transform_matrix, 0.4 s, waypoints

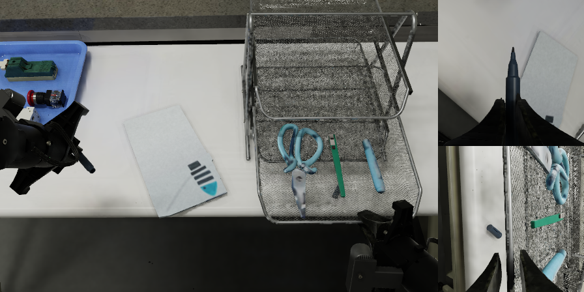R 269 -234 100, 82 30 -49, 51 1 86, 12. L 361 245 169, 50 -8 -86, 67 -60 44, 11. Camera 2 -11 703, 57 2 -82, 2 -100 -2
right matrix: -0.263 0.513 0.817 0.269 0.953 0.008 0.301 -0.234 0.148 0.858 -0.491 0.100; gripper: 0.012
left matrix: 0.551 0.667 0.501 0.361 0.797 -0.599 -0.078 0.245 0.248 0.442 -0.862 0.169; gripper: 0.011

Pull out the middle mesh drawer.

right matrix: -0.268 0.508 0.819 0.264 0.952 0.008 0.307 -0.234 0.150 0.861 -0.485 0.101; gripper: 0.000
left matrix: 0.552 0.667 0.500 0.361 0.796 -0.600 -0.078 0.245 0.248 0.442 -0.862 0.168; gripper: 0.000
